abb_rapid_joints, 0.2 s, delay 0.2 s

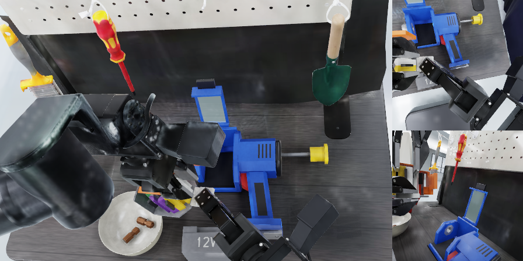R joints -22 -44 77 -96 -122 -20 16, 430 -48 165, 72 67 -17, 1 -27 -96, 7. L joints -48 18 -70 -98 -24 59 -77, 435 -20 215, 2 -27 -96, -99 14 -6, 22. Camera 154 -200 856, 49 23 -84, 12 -97 -19
T_ROB_R: MoveAbsJ [-21.6,-44.2,76.8,-95.8,-122.0,-19.7,16.5], vmax, fine, tool0;
T_ROB_R: g_MoveTo 7.2;
T_ROB_L: MoveAbsJ [-47.6,18.1,-70.4,-98.3,-24.4,59.3,-76.7], vmax, fine, tool0;
T_ROB_L: g_MoveTo 22.2;

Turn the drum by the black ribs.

T_ROB_R: g_MoveTo 0.0;
T_ROB_L: MoveAbsJ [-47.5,22.8,-73.2,-102.8,-23.4,49.4,-75.1], vmax, fine, tool0;
T_ROB_L: g_MoveTo 21.9;
